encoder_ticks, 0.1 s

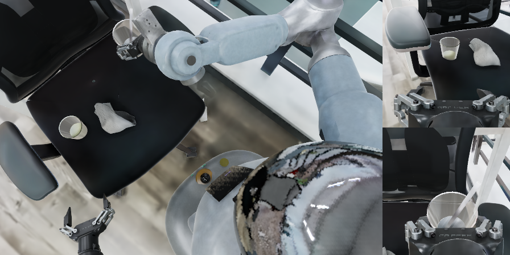R joints 7 53 -37 117 119 -25 86, 566 -66 695, 73 6 -68, 9 -100 0, 82. L joints 108 -78 -72 -136 -16 33 42, 300 320 568, 78 -24 -58, -29 -96 0, 104. Camera 138 57 1385, 16 -13 -98, -63 -78 0
2127,2652,1631,3383,3402,1761,3028,82,3280,1161,1233,501,1870,2424,2522,104

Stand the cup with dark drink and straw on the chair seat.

2129,2670,1566,3378,3355,1815,3014,79,3280,1161,1233,501,1870,2424,2522,104
